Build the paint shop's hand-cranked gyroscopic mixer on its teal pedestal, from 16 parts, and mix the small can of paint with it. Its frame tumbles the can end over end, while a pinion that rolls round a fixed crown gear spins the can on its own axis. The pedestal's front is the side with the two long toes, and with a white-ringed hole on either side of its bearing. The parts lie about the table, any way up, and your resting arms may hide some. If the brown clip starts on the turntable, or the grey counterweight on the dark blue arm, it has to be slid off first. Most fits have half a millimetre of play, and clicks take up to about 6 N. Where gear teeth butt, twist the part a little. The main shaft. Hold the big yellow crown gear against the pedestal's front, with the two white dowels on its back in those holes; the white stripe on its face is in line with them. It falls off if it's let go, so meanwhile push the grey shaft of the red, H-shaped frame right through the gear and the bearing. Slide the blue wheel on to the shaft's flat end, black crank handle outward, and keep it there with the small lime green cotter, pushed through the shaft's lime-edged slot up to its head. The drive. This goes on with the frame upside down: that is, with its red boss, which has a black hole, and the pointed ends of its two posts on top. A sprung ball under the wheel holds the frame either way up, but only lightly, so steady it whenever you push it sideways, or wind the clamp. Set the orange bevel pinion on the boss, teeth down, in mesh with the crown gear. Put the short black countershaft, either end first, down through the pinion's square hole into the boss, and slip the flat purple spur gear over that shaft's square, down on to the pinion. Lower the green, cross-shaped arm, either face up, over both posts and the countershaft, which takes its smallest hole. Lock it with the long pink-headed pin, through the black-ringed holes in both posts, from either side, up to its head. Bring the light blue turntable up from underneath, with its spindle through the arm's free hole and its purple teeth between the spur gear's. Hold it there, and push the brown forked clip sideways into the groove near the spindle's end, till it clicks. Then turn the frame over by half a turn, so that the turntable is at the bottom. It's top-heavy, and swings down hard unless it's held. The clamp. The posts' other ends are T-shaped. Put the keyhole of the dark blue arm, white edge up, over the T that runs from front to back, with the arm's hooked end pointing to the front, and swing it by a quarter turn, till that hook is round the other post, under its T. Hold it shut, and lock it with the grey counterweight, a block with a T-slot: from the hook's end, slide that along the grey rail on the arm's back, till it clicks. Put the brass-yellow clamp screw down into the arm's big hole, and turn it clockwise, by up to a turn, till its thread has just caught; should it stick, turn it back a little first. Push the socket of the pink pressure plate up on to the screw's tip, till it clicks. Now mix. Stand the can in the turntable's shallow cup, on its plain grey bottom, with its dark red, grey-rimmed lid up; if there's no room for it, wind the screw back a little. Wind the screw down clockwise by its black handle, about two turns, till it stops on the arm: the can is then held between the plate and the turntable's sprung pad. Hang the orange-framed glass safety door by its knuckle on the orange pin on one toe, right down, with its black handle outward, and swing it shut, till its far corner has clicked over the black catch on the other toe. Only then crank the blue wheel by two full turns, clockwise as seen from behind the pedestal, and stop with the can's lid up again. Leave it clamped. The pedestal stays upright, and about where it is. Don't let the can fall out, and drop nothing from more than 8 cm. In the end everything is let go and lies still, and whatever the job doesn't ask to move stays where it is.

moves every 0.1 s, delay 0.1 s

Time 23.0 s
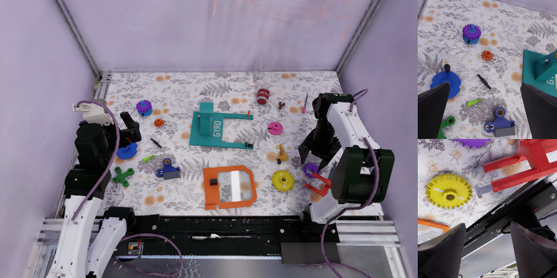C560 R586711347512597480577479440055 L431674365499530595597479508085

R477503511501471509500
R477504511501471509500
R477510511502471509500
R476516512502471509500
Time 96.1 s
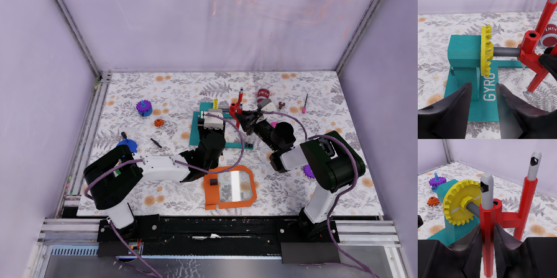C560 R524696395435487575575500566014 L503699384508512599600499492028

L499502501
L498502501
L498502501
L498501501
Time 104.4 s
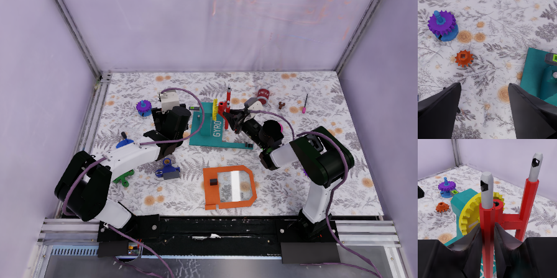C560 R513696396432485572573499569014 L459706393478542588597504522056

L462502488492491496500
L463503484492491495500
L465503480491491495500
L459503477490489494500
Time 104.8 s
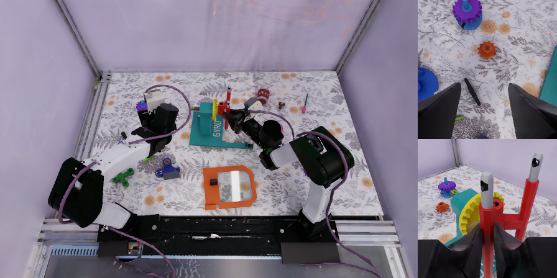C560 R513696396432485572573499569014 L448708390471551581595503532056

L466501480492491495500
L468502477492491495500
L469504474491490494500
L464504470490488493500
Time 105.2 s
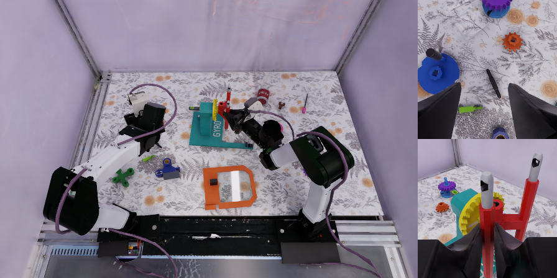C560 R513696396432485572573499569014 L437709384465559573591503542056

L459510475489485492500
L460515480489484491500
L469516487490487492500
L476519493491489492500
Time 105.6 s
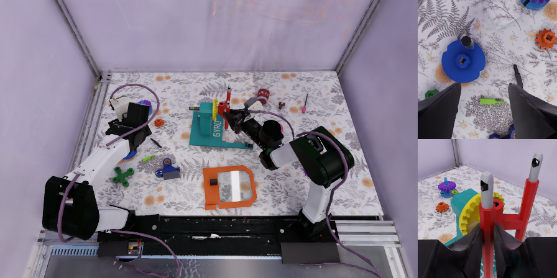C560 R513696396432485572573499569014 L424712379458568560582502557056

L482521497492491493500
L483520500493492493500
L485517501495493494500
L488511502497494495500
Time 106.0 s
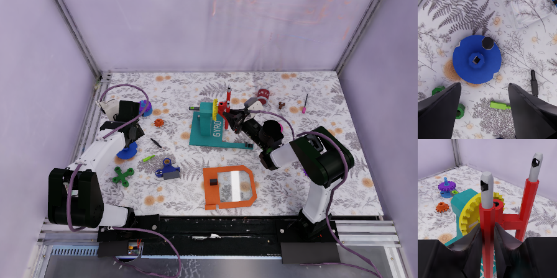C560 R513696396432485572573499569014 L418718378457575550577502564056

L491508502498495496500
L494504502499497497500
L494504501499497497500
L494504501499497498500
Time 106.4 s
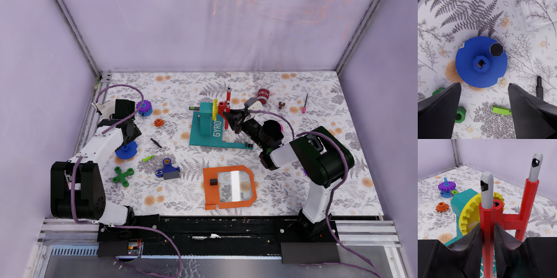C560 R513696396432485572573499569014 L416721379457578546575502566056

L493505501499496498500
L492506501499496498500
L492505500499496497500
L494503501500497498500
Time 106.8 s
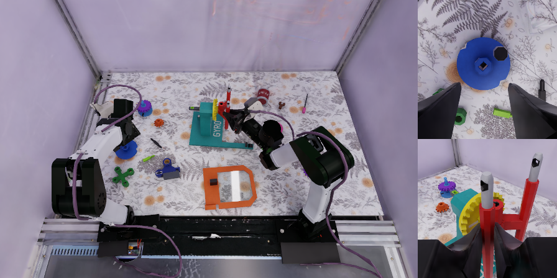C560 R513696396432485572573499569014 L414723378457579543573502569056

L497500501
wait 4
L499499501
L498499501
L499499501
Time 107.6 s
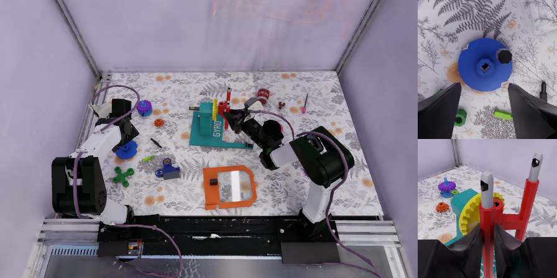C560 R513696396432485572573499569014 L414723379457580543572501570056

hold
hold
hold
L499507501500501500485
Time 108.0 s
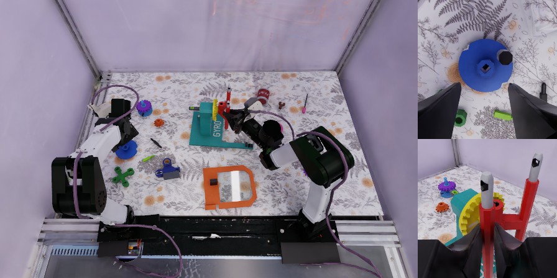C560 R513696396432485572573499569014 L414723379457580543571501570056

L498515502499501500485
L497524502499501500489
L497532499497501500500
L498535496496502500500
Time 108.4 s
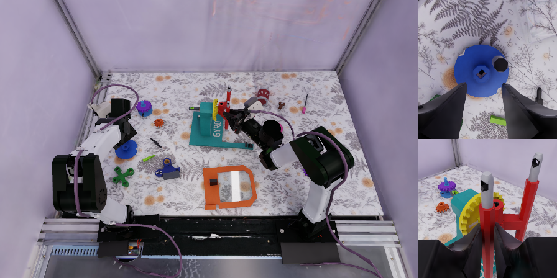C560 R513696396432485572573499569014 L413726381457579544571499571041

L499527495496502500500
L499522496497502500500
L499519496498502500500
L498520494497502501500
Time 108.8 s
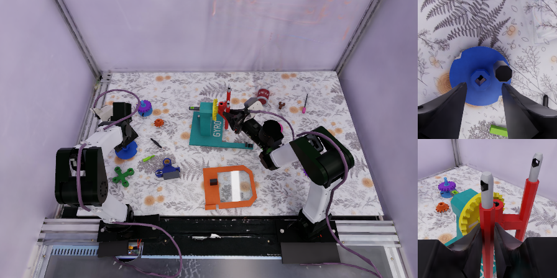C560 R513696396432485572573499569014 L413730382458579544571498571041

L498522492496502501500
L499520492496502501500
L499519492496502501500
L499519491496502501500
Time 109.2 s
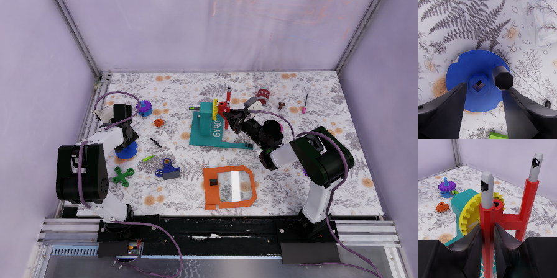C560 R513696396432485572573499569014 L412733383458579544571498571041

L498517491496502501500
L499515490495502501500
L499513490495502501500
L500512489496502501500
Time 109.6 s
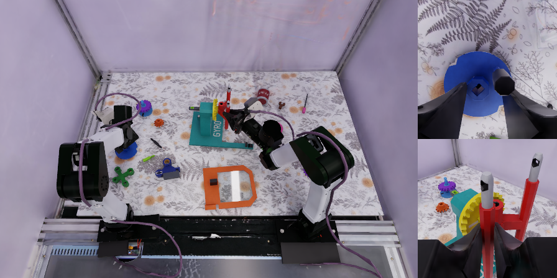C560 R513696396432485572573499569014 L412735383458579544571498571041

L500511490496502501500
L500511489496502501500
L500510489495502500500
L500510489495501500500
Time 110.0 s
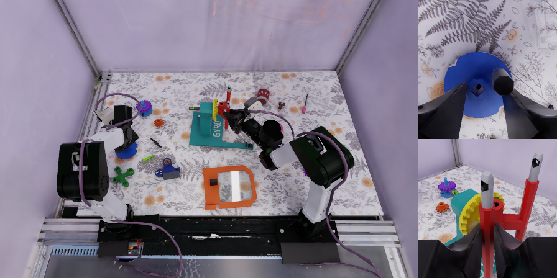C560 R513696396432485572573499569014 L412735383458578545572498570041

L501510489495501500500
L501510489495500500500
L501510489495500500500
L501510489495500499500
L501510489495500499500
L501510489495500499500
L502499492497500500515
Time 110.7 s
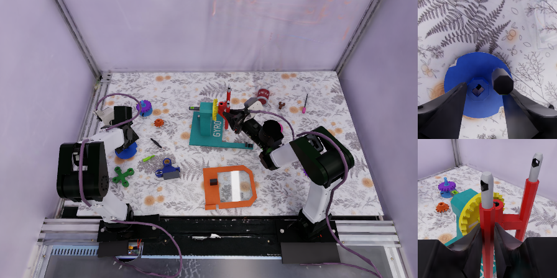C560 R513696396432485572573499569014 L412735383458578546572498569041

L503487496499500500515
L504479491497500500511
L506469490
L505463493500500500500
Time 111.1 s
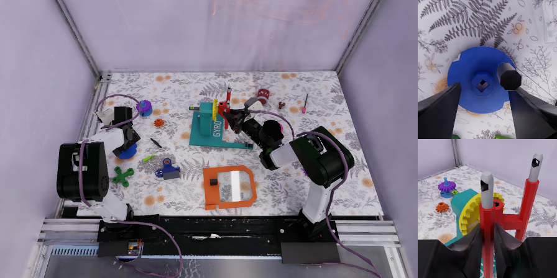C560 R513696396432485572573499569014 L412736380458581542572501569056

L505461497
L505471498
L505481499
L505486500
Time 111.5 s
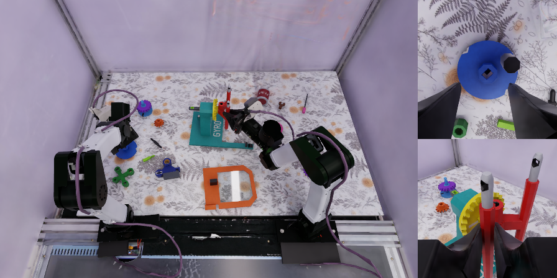C560 R513696396432485572573499569014 L412729378458581541572502569056

L505486503
L505486505
L505485506503500500500
L504486506503500500500
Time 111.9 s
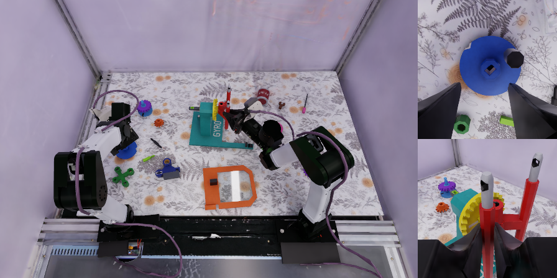C560 R513696396432485572573499569014 L413728378459582540572503569056

L501488505503499500500
L499494501
L499500499
L499502499
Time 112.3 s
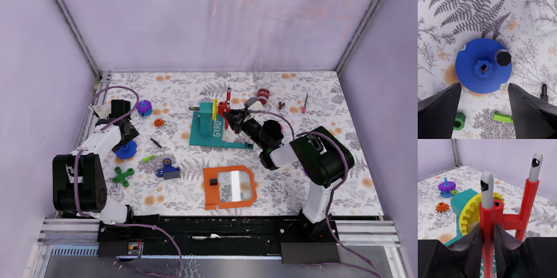C560 R513696396432485572573499569014 L414725379459581543572500569056

L499502500
L499502500
hold
hold
hold
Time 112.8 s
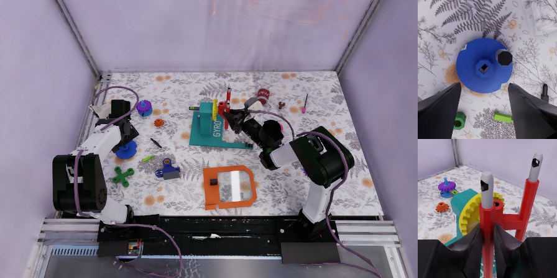C560 R513696396432485572573499569014 L413725379458580542572500570056

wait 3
L499502499499504499500
L499502499498507499500
L499503498496514498500
L501503497495521496500
L500502497496526495500
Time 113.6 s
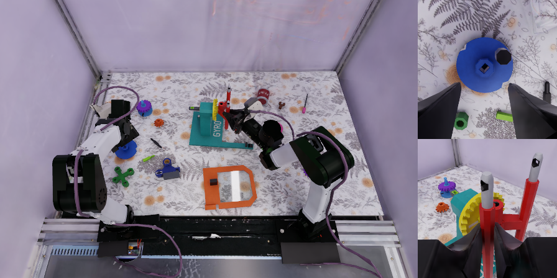C560 R513696396432485572573499569014 L413725379462582543577502564056

L501501497497529495500
L503499497499531496500
L505498498500533497500
L505497499502534497500
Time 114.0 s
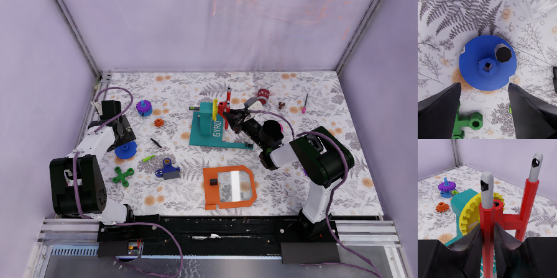C560 R513696396432485572573499569014 L412725378475585547590502544056

L504496500503534498500
L504495500505533499500
L505493501507533500500
L506494502508528499500
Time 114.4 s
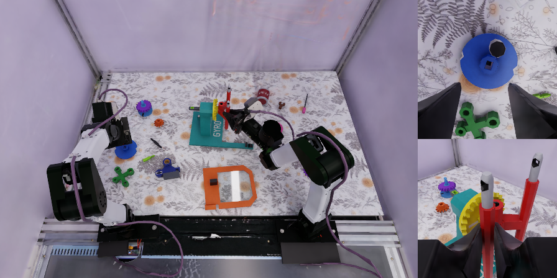C560 R513696396432485572573499569014 L412725377489584552598502518056

L505494502507523499500
L505496502506516499500
L505497501505511499500
L505497500504508498500
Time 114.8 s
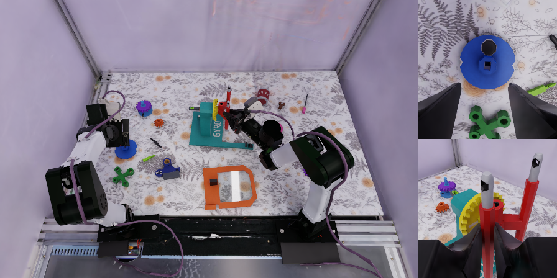C560 R513696396432485572573499569014 L412724378497583556600502503056

L504497500504506498500
L503497500504504498500
L502497500503504498500
L502498500503503498500
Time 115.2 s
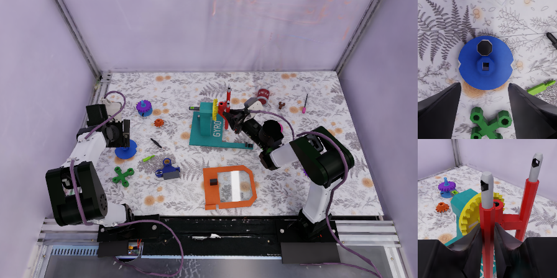C560 R513696396432485572573499569014 L412724378499582557600501500056

L501499501502502498500
L502501500
hold
hold
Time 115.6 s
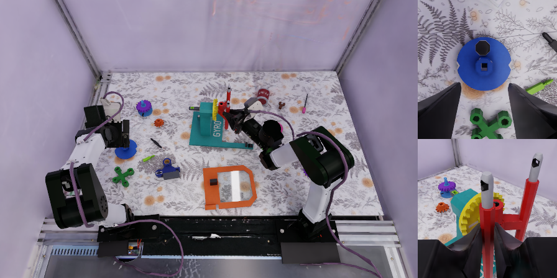C560 R513696396432485572573499569014 L413723378502581559600500498056

hold
hold
L499507501500499501485
L499514503500499500485
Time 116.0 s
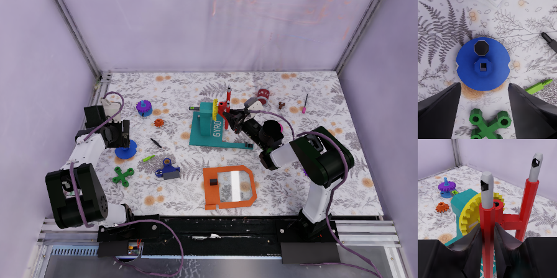C560 R513696396432485572573499569014 L413723378502581559600500498052

L498523504500499501489
L497526506
L497528507
L497521506
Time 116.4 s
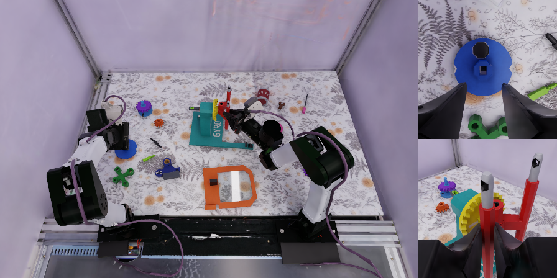C560 R513696396432485572573499569014 L413729378502580559600499498041

L497516507
L497514506
L498515505
L499518502
